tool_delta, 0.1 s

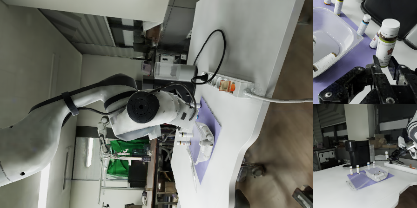R -548 180 378, -71 50 50, 37 -35 86, 21. Camera 310, -81 10 57, 13 99 0

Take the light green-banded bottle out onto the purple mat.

R457493505484501546479
